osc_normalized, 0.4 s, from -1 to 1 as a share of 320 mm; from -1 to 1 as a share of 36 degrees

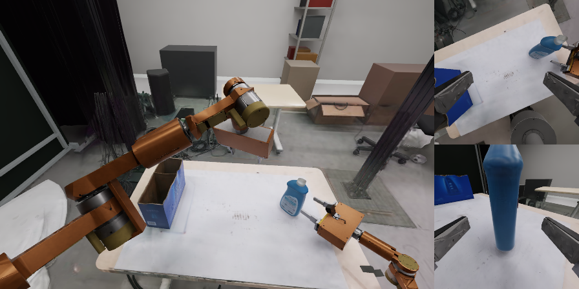R 809 -372 99, 77 62 -14, 62 -78 -1, 84. L 834 -100 336, 36 -21 -91, -49 -87 1, 84. Base. Camera 367 -1 726, 80 -1 -60, -1 -100 1

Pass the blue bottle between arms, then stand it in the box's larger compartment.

[0.047, 0.032, -0.010, -0.001, 0.001, -0.023, -0.88, 0.000, 0.000, 0.000, 0.000, 0.000, 0.000, -0.99, 0.000, 0.000, 0.000]
